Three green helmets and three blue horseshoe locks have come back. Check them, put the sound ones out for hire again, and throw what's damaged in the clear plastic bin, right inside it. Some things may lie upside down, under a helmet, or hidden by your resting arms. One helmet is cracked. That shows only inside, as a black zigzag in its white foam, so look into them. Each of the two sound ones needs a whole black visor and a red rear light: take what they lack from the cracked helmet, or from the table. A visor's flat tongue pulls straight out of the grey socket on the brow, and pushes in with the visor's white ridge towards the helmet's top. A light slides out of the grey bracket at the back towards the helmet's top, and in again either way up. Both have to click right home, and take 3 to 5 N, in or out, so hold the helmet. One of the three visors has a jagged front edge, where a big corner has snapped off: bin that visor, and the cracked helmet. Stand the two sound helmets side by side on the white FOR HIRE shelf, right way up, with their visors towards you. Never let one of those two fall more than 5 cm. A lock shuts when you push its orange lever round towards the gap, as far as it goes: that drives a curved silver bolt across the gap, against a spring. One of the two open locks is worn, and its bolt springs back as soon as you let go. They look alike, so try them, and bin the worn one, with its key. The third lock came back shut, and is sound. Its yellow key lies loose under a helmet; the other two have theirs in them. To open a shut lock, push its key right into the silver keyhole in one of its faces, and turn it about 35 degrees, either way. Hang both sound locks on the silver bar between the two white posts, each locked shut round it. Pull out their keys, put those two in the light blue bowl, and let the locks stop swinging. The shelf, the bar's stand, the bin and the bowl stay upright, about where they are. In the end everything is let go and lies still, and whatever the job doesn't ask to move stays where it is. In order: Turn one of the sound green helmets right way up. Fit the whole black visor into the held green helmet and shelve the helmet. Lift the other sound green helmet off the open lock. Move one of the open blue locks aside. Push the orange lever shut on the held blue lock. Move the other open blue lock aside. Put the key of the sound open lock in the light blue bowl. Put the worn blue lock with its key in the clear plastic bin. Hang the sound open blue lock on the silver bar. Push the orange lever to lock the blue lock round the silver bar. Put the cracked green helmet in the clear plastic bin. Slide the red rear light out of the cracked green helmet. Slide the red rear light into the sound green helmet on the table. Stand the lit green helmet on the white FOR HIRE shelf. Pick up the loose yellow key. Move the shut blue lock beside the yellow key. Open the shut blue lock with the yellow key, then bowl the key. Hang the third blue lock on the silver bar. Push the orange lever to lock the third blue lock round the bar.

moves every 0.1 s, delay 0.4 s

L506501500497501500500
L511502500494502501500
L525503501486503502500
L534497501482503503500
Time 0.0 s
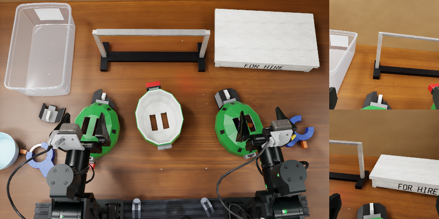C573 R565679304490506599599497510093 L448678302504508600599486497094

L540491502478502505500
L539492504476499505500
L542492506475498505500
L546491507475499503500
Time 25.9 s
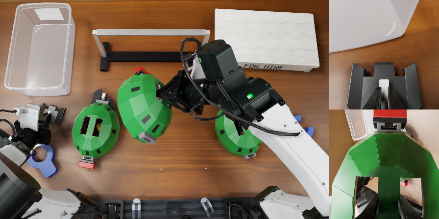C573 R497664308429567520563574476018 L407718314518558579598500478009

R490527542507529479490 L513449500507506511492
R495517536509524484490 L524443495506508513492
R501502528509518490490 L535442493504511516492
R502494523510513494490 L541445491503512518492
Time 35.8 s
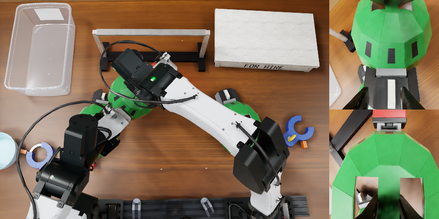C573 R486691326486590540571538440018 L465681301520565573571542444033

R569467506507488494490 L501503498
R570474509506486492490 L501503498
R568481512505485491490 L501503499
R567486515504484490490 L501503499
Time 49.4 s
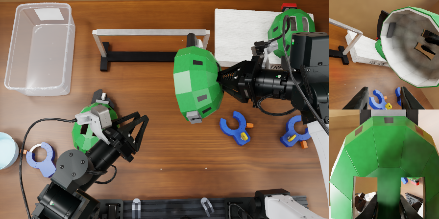C573 R529644311417547531540587473018 L487655294566511574560433456033

R498495497501498502490
R500498499
hold
hold
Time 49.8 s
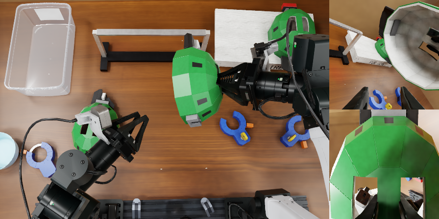C573 R528642308415544529538589476018 L487655294566511574560433456033

hold
R499507500500503496490 L497496495
R497514500499505493490 L493493489
R493534500495511483490 L486487477
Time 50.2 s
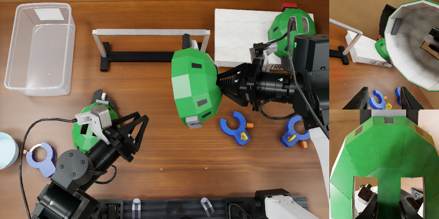C573 R527640307414542528536590476018 L487655294566511574560433456033

R492552503491517475490 L481481468
R493566506489523468490 L483479471503500498500
R498572511489528464490 L486482478504500498500
R502574514491532461490 L493492489
R504575518492534459490 L497497496
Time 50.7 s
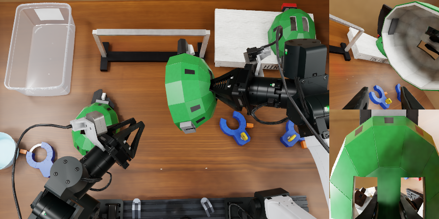C573 R523644305417548528543587476018 L484655288566513574561433458033

R506577519493535458490
R508575518494535457490
R510569516496534458490
R507560519500532459490
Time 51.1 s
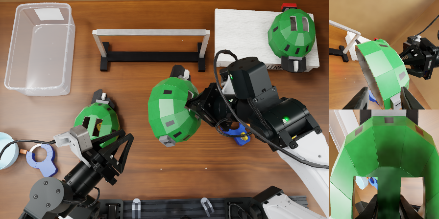C573 R515664301441575530564566460018 L480649282566509575559433455033

R505545522505527465490
R505537522507522470490
R510528519508516477490
R512522518508510481490
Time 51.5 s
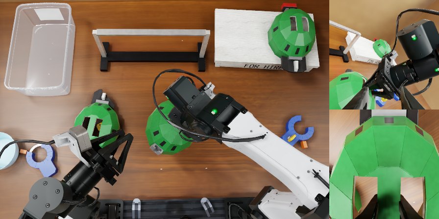C573 R512691298486597521573525436018 L480649282566509575560433456033

R513513516508506485490
R513512515506504487490
R513510512506502488490
R513509511505502489490
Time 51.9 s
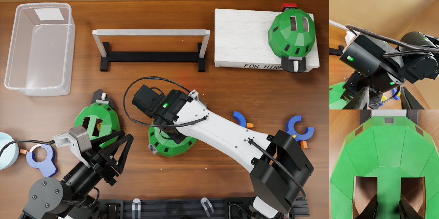C573 R511705299514598516565503424018 L480649281566509574559433455033

R513509510505502489490
R513509510505502490490
R513509510504501490490
R514509509504501490490
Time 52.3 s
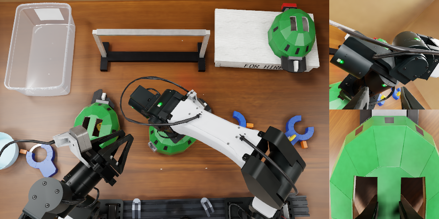C573 R510706301518597518563502423018 L480649281566509574559433455033

R512507508504501491490
R510505506503501493490
R507503504502501495490
R505501502501500497490
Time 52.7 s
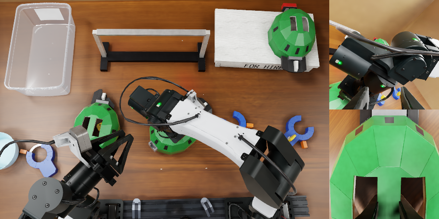C573 R511707301520596519563502423018 L480649281566509574559433455033

R504501503
R504501503
R504501503
R504501502
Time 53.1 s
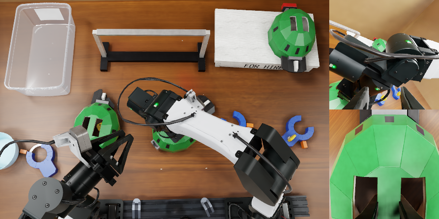C573 R512708302524595521563501422018 L480649281566509574559433455033

R504501502
R503501502
R503501502
R503501502
R503501501
R503501501
R502501501
R502501500
R502501500
R502501500
